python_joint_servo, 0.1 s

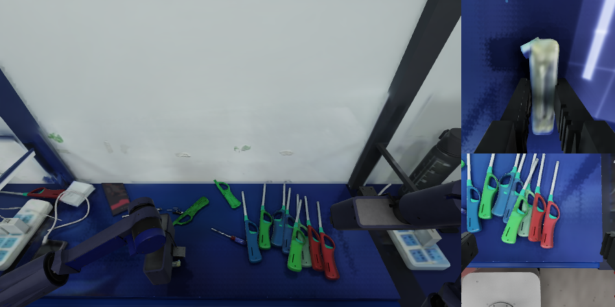R joints -32 105 86 -137 -21 133 -11, 544 -259 275, 44 -1 -90, 0 -100 0, 82. L joints 6 83 -25 -82 -47 99 21, 555 186 22, 0 0 -100, -99 -11 0, 13. Base. Camera 295 -1 693, 74 1 -67, 0 -100 -1
right.servo_j([-0.567, 1.828, 1.497, -2.384, -0.365, 2.314, -0.190])
right.gripper.move(0.082)
left.servo_j([0.108, 1.441, -0.437, -1.439, -0.828, 1.727, 0.375])
left.gripper.move(0.013)
base.move(0.000, 0.000, 0.000)

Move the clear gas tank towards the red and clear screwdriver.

left.servo_j([0.110, 1.441, -0.430, -1.437, -0.818, 1.724, 0.376])
left.gripper.move(0.000)
